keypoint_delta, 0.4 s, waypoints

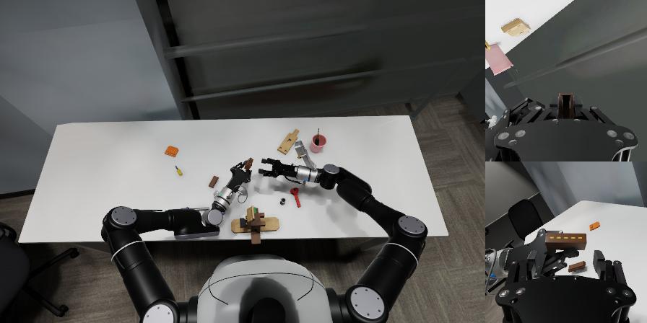R 60 977 443, -97 6 23, 22 50 84, 62. L -3 994 458, 51 7 86, -75 -46 48, 16. Camera 1159, -2 90 43, 100 2 0

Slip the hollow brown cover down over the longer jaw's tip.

R487499504498498497501503505 L499498502511506492487490508
